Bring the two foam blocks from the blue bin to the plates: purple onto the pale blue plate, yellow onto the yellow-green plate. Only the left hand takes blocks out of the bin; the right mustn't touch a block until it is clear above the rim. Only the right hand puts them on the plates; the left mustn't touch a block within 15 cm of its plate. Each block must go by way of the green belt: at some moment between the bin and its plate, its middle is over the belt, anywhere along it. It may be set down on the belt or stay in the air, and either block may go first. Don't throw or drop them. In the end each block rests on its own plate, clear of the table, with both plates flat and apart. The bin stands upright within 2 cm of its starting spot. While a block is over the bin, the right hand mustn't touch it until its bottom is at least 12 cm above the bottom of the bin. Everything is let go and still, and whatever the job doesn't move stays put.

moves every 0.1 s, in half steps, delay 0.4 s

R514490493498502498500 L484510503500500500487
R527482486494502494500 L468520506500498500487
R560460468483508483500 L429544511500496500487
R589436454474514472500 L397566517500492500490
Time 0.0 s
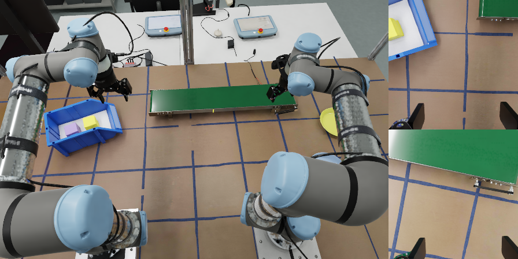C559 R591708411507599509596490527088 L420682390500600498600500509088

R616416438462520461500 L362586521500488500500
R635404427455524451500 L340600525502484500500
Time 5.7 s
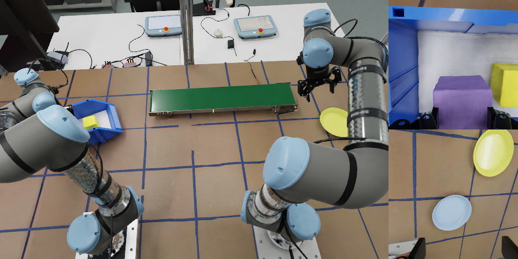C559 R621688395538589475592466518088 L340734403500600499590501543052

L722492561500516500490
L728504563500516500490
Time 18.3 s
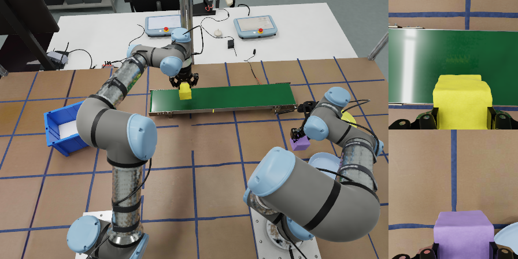C559 R622742372500600500600500506052 L489733446500600500600500507051

R601570431 L512518505
R567570454 L506506502
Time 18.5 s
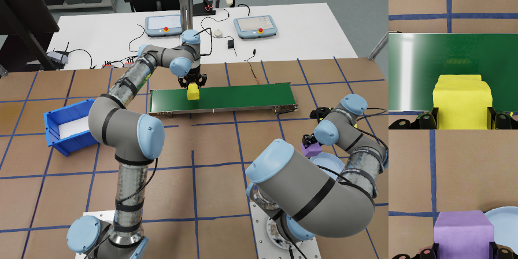C559 R633743365500600500600500506052 L496737447500600499600500506051

R538554472
R519536485
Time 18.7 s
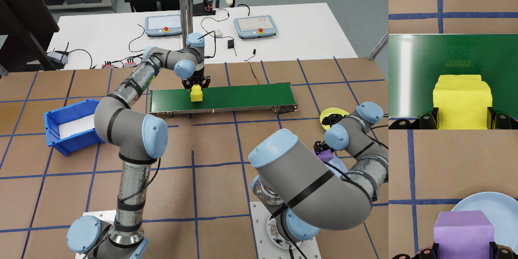C559 R643746358500600500600500506052 L499740448500600499600500506051

R509520493 L498496500
R504510494 L498496500
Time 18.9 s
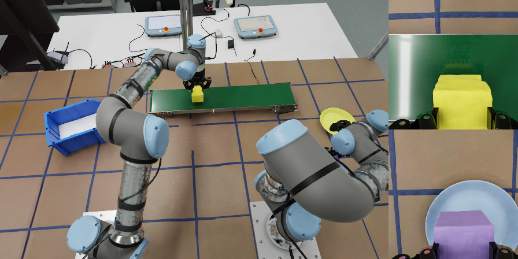C559 R649750354500600500600500506052 L499742448500600499600500506051

R502504496 L498496500
L498496500
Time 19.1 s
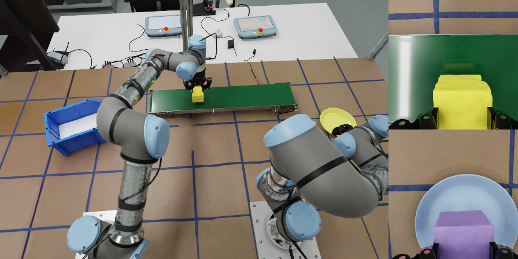C559 R651753353500600500600500506052 L500742448500600500600500506052

L498496500
L498496500
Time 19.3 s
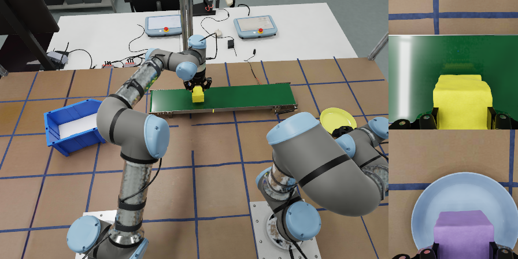C559 R651754353500600500600500506052 L500742448500600500600500506052

L498496500
hold
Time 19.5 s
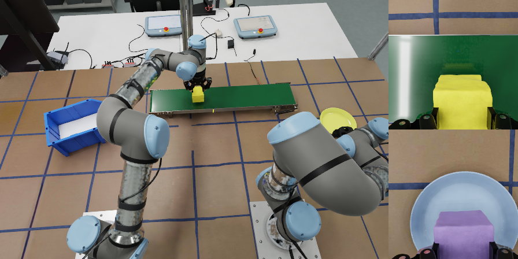C559 R652755352500600500600500506052 L500742448500600500600500506051

hold
hold
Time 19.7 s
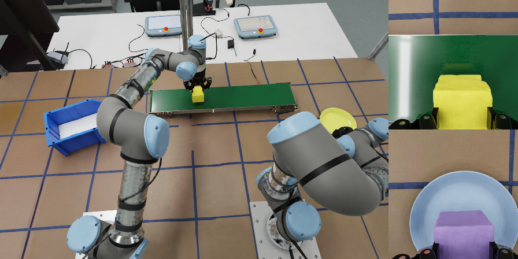C559 R652755352500600500600500506052 L500742448500600499600500506051

hold
hold
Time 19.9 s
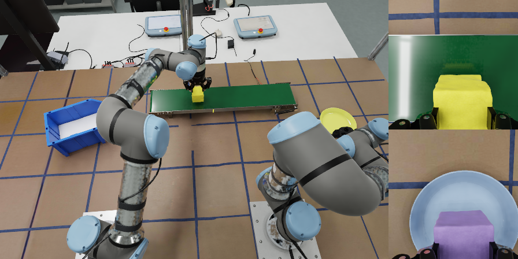C559 R652755352500600500600500506052 L499741448500600500600500506051

R502514502 L500512500
R504530502 L500522500
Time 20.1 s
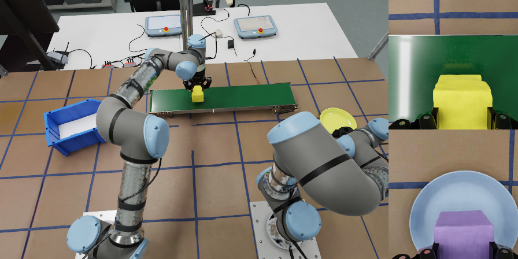C559 R651755352500600500600500506052 L499741448500600500600500506051

R506546500 L500528500
R504562500 L500534500
R504558498 L500530500
R504554498 L500526500
R502538498 L500518500500500500536
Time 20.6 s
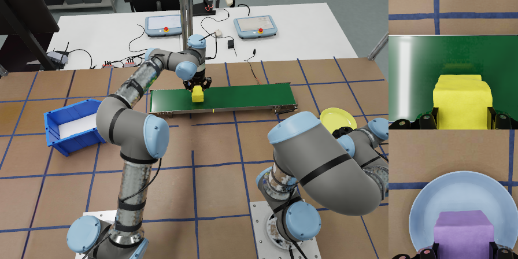C559 R652756352500600500600500506052 L499742448500600500600500506051

R502526498 L500512500500500500536
R500516498500500502536 L498488498500500500536
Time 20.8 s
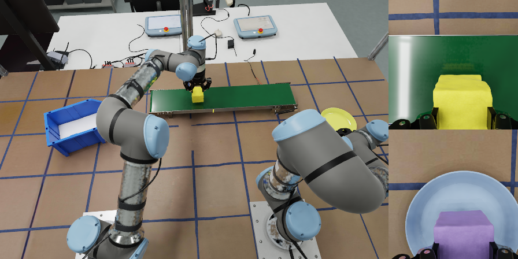C559 R652760352500600500600500506052 L499743448500600500600500506051

R500508498500500502536 L498464498500500500536
R498482500500500502536 L479422489500500500534
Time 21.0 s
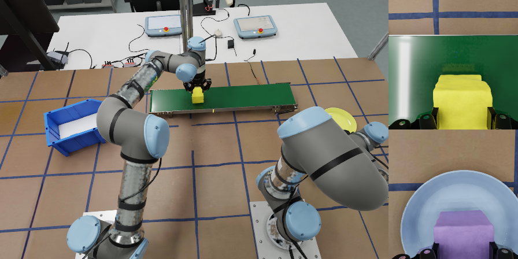C559 R653763352500600500600500506052 L499744449500600500600500506051

R496458502500500500536 L459380479500500500516
R475414516500500500533 L419366459
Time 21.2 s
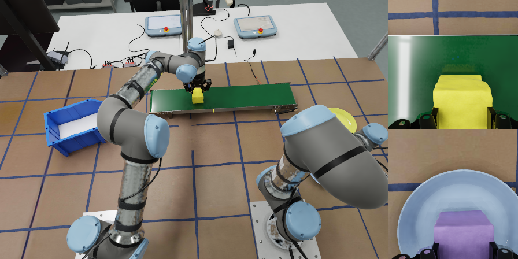C559 R653764352500600500600500506052 L499745449500600500600500506054

R454378531500500500518 L382370438
R408376558 L347396420
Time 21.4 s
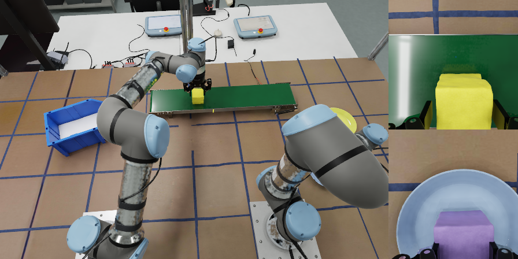C559 R653764352500600500600500506055 L499744448500600499600500506087

R370384582 L324420406
R337410601 L310440399
